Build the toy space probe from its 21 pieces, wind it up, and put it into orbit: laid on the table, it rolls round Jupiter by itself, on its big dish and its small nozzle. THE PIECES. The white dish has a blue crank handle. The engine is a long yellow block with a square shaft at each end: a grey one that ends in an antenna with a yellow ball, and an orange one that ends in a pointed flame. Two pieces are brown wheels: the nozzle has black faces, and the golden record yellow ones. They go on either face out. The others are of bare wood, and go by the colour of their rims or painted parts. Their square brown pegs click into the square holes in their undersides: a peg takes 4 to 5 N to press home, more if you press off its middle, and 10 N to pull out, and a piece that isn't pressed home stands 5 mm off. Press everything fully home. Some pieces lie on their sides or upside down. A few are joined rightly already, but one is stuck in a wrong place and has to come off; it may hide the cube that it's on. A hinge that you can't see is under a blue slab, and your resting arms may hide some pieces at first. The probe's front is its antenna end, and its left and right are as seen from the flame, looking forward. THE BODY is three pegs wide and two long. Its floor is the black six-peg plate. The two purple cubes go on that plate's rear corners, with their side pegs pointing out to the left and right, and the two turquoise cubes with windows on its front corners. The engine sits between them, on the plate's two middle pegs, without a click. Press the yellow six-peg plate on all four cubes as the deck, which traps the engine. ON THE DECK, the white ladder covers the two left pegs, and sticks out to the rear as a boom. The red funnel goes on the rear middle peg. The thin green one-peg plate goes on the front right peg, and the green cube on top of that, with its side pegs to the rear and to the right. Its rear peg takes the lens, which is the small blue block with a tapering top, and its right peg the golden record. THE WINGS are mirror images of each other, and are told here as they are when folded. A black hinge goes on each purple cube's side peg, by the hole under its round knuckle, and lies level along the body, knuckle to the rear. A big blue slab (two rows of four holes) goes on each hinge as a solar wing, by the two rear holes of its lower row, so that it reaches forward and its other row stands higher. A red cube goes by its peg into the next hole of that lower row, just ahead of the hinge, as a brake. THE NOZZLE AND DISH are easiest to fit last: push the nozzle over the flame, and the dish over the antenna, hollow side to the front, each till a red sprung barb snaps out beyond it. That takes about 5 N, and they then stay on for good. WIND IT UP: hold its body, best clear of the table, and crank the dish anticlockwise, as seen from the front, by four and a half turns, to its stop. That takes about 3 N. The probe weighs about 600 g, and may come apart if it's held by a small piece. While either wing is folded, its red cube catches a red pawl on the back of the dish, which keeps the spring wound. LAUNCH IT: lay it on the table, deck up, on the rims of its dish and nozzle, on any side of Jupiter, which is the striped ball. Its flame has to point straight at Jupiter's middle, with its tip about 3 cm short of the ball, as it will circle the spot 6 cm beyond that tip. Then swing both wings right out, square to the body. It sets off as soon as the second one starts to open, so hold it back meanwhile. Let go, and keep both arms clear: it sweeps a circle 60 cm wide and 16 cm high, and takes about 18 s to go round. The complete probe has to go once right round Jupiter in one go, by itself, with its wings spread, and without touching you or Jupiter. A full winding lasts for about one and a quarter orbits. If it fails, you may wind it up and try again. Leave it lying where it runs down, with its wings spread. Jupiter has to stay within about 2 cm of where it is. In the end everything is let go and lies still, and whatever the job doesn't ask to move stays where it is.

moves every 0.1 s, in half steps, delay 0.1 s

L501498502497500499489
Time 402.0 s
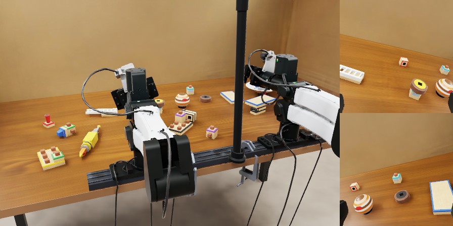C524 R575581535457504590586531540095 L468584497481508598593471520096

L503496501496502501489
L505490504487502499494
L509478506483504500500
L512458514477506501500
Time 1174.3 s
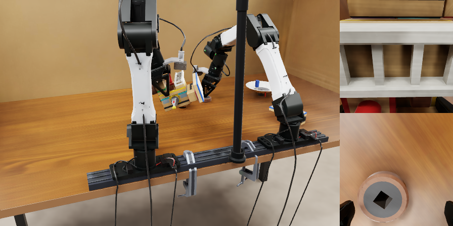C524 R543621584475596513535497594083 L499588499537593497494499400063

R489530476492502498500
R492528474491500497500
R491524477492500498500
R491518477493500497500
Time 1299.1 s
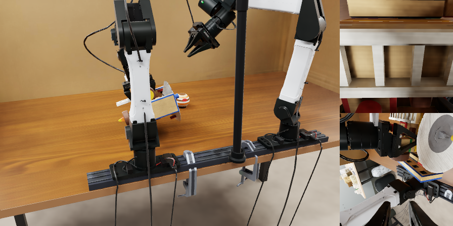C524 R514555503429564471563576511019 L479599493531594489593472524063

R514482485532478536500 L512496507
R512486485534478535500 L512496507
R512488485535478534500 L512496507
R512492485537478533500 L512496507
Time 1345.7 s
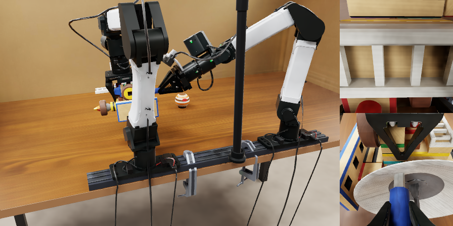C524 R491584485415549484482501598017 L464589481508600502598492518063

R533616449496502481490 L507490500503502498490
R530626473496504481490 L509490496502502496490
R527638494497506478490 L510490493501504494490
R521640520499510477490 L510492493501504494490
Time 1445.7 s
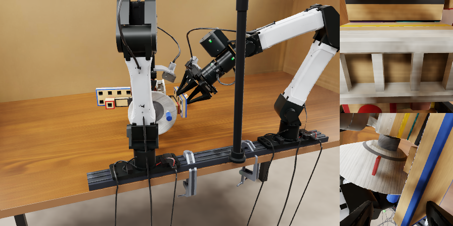C524 R510585474426567493559570539050 L480590493499600498507498400063

R480492521506516501500
R480488521506514501500
R483488521507512503500
R483488521507510503500
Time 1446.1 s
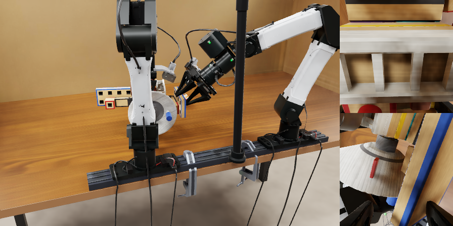C524 R509586474426567495561570537050 L480590493499600498507498400063

R483490521508510502500
R482490520508510502500
R483488521508510502500
R483488521507510503500
R484488518507510503500
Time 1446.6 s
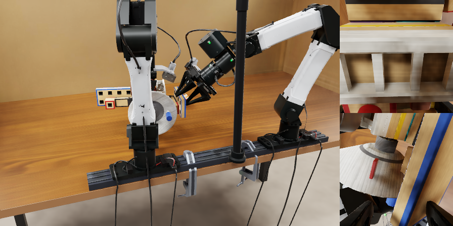C524 R509586474426567495562570536050 L480590493500600498507498400063

R484488518507510503500
R484488518507510503500
R484488518507508503500
R484488518507508503500
R485488517507508503500
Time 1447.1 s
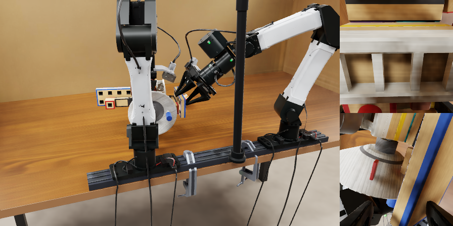C524 R509586474426567496562570536050 L480590493500600498507498400063

R485488517506508501500
R487490516506508501500
R488490515506506501500
R488490515506506501500
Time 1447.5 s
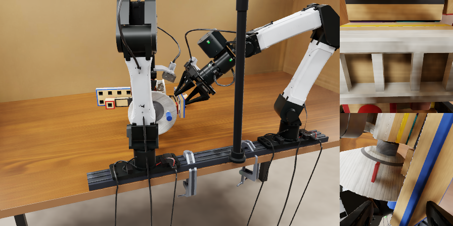C524 R508586475426567497562570536050 L480590493500600498507498400063

R490490514506506501500
R490490514506506501500
R488490515506506501500
R490490514506506501500
R490490514506506501500
R490492514506506501500
R488490515506506501500
R488492515506506501500
R490492514506506501500
R491490516506506501500
R493490514506506501500
R494484516506506501500
R497478517506506501500
R500464517506508501500
R502454518506508501500
R500442517507506503500
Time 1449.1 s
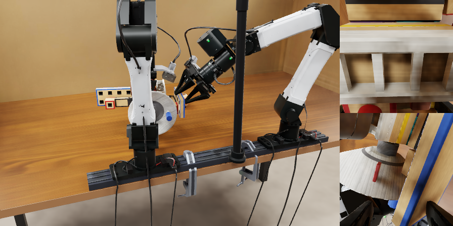C524 R509584475427568497563569536050 L480590493500600498507498400063

R498436516506506505500
R498442516506506505500
R498450516505506504500
R498462516507506503500
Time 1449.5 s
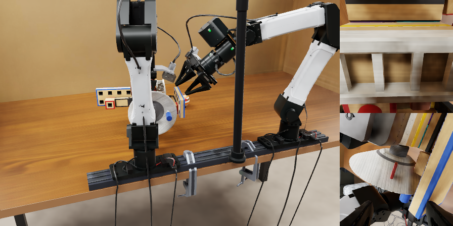C524 R509578475427568498563569536050 L480590493500600498507498400063

R498470516507506503500
R498480516506506501500
R499482513506506501500
R497484514504506502500
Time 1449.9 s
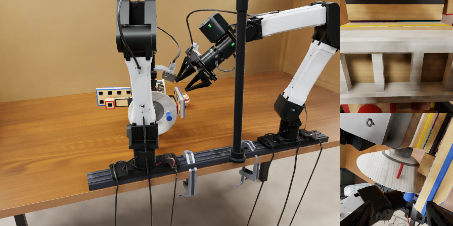C524 R509574476427568498563569536050 L480590493500600498507498400063

R497486514506506501500
R499486513506504501500
R499486513504504502500
R499486513504504502500
R499488513506504501500
R499486513506504501500
R499486513504504502500
R499486513504504502500
R499486513506504501500
R499486513506504501500
R499486513504504502500 L497500502499498503490
R499486513504504502500 L494500502501494502490
R499486513504504502500 L488496503502488503490
R499486513504504502500 L482494505503482505490
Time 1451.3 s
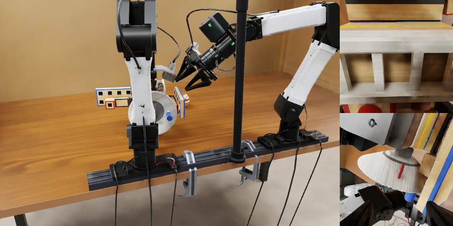C524 R509574476427568498563569536050 L480590493500600498508498400063

R500482514505504504490 L470488509506470508490
R502478513504504507490 L462484511508462512490
R508468516506504513495 L454478514510454515490
R513460520507502517500 L452474518513450515490
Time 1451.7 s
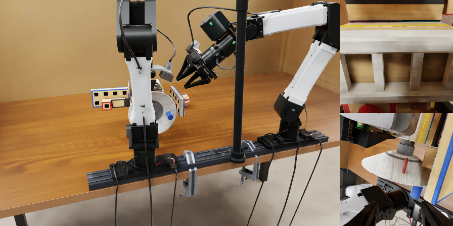C524 R509573476426567499562570536041 L478590492498600498519498402063

R515458533511502527500 L449472518513448515490
R515466543515502529500 L448472516513448513490
R513496551519500524500 L448472516513446513490
R504516555522498521500 L450474515513446513490
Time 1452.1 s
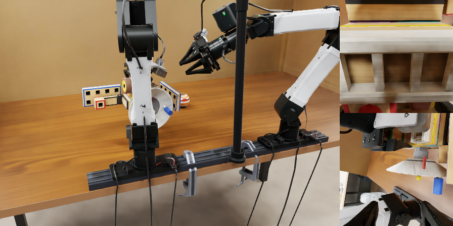C524 R511562480415553502550578537041 L472588494493600501542504409063

R494546562526498514500 L450476515511448512490
R488568561529496507500 L450478515511448512490
R492568542522494500500 L459482514508460509490
R490582536518494490500 L462486511506464508490
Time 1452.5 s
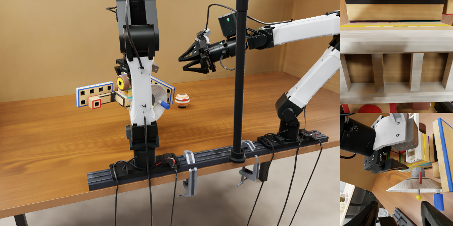C524 R510562492407536512537580547041 L465585495489599504566511425063

R487590538515494487500 L463488513504464507490
R487596541514496485500 L463488513504464507490
R490604536510496483500 L460490513504462507490
R491606533509494482500 L457490512504458507490
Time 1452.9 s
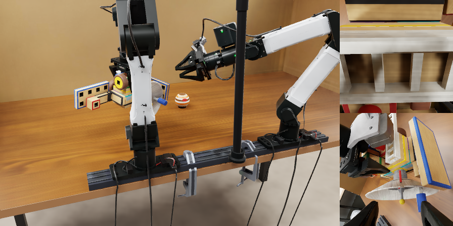C524 R507571498408536514538576553041 L462584496488599504578512438063

R495594525506496481500 L462490511502464506490
R498590518504496481500 L460492513502460503490
R500582514500496483500 L457496515501456502490
R502574513499496484500 L462506519498456494490
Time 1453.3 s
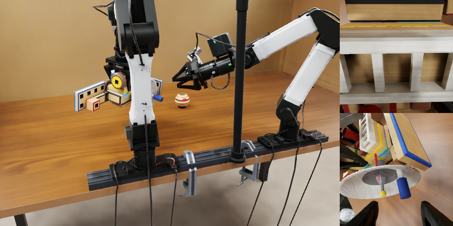C524 R505582502410541515542572556041 L457584498487599504588513454063

R506566508498496487500 L470512523497460488490
R507546503499496491500 L485522525493472483490
R508538502499496491500 L501526526491484477490
R510534500499498491500 L520530525493502471490
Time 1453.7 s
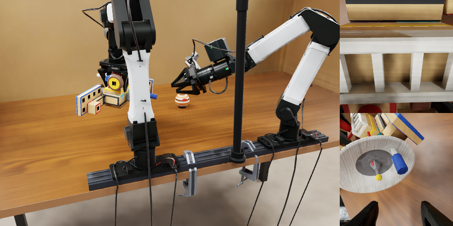C524 R504586504411544514544570556041 L453587500493600497595506471063

R508534502499498491500 L530528526494512470490
R508534502499498491500 L525518519497514478490
R508534502499498491500 L526512516499520481490
R508534502497498492500 L526508514500522483490
